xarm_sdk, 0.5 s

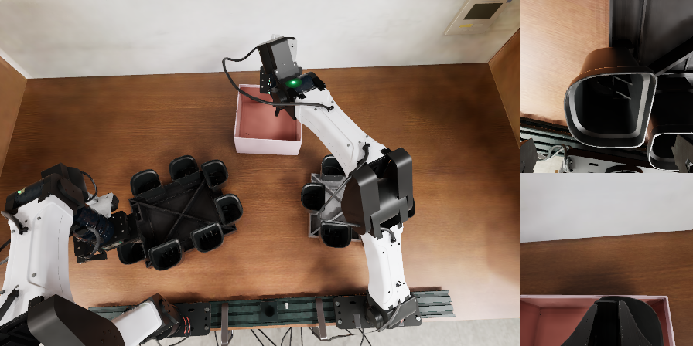R 591 -50 184, 75 -6 -66, -8 -100 0, 12. L 167 341 127, -17 -7 -98, 34 -94 1, 86. Camera 66 22 794, 37 -1 -93, -4 -100 -1
right.set_servo_cartesian([591.0, -50.4, 184.2, 179.9, -48.8, -4.5])
right.set_gripper_position(106)
left.set_servo_cartesian([167.2, 341.5, 127.1, 179.6, 10.3, 20.1])
left.set_gripper_position(771)

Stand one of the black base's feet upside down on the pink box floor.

right.set_servo_cartesian([582.7, -58.6, 210.5, 181.8, -53.0, -5.6])
right.set_gripper_position(0)
left.set_servo_cartesian([164.8, 339.8, 112.5, 179.5, 10.3, 20.2])
left.set_gripper_position(764)
